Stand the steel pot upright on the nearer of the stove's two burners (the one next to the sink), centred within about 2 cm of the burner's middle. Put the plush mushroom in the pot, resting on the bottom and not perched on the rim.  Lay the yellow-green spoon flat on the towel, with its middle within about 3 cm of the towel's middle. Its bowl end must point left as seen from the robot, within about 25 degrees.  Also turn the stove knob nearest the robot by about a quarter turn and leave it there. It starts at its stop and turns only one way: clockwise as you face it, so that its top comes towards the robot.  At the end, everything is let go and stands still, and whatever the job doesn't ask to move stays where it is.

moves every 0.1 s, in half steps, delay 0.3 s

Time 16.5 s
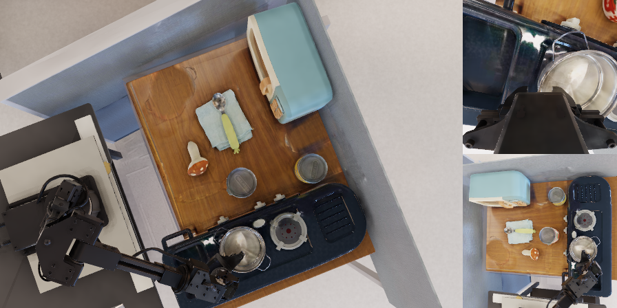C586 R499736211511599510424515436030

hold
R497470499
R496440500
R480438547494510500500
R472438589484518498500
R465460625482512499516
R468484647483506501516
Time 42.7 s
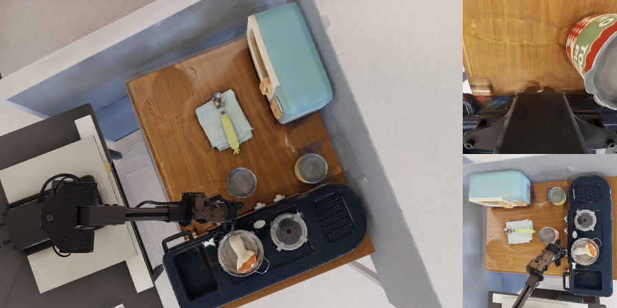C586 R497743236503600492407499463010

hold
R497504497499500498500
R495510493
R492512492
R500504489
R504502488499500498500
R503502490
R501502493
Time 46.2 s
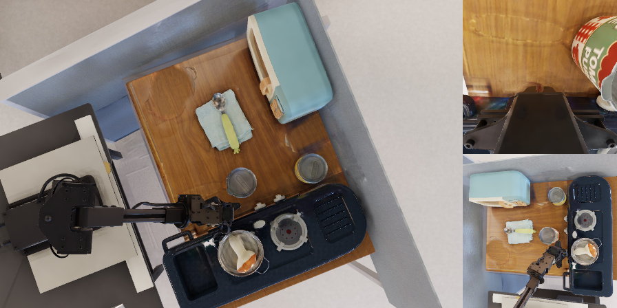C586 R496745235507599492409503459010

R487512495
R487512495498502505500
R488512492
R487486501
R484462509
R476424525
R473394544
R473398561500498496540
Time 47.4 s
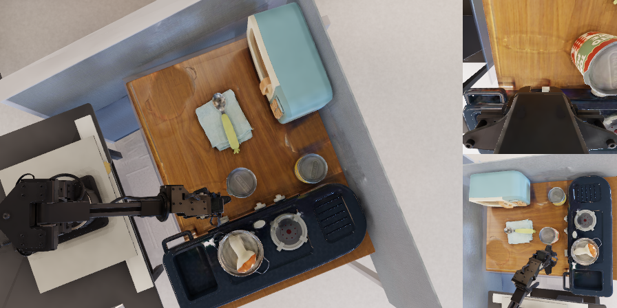C586 R488727243502600491407499464043

R493488516
R495494509
R494496507
R494496507
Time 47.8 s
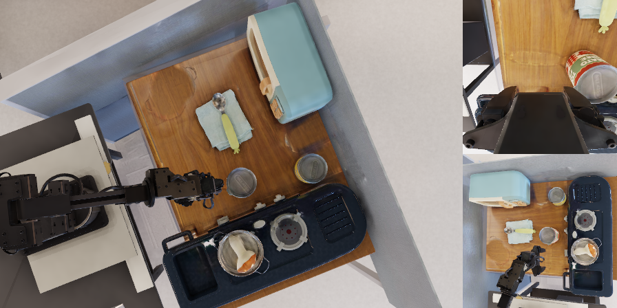C586 R486723248503600491408499462056

R496496506
R497496503
hold
hold
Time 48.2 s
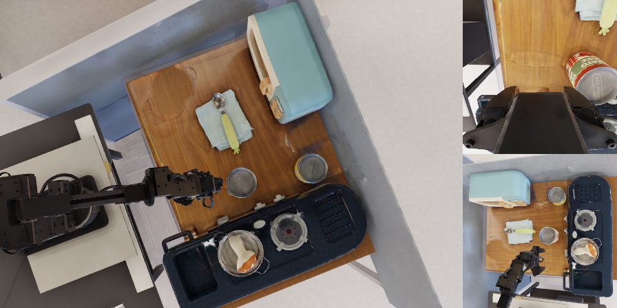C586 R486723249502600491408499461056

hold
hold
hold
hold
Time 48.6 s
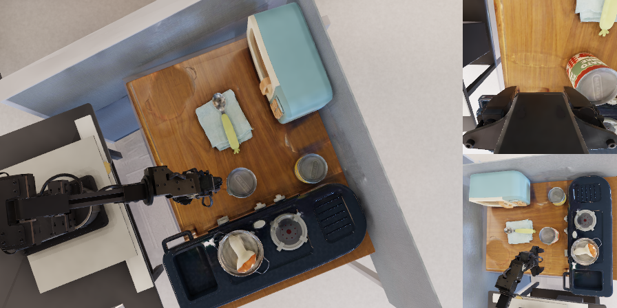C586 R486723249502600491408499461056

hold
hold
hold
hold
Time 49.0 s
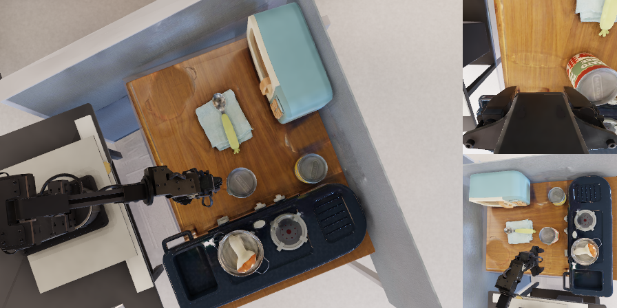C586 R485723249502600491408499461056

hold
hold
hold
hold
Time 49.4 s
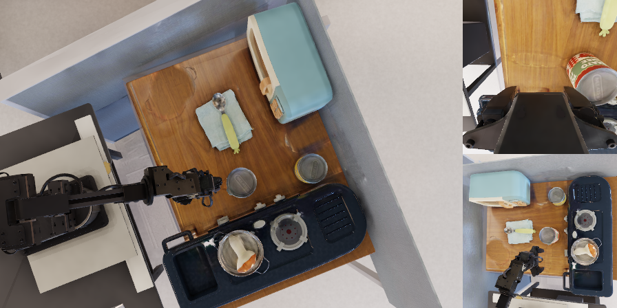C586 R485723249502600491408499461056

done
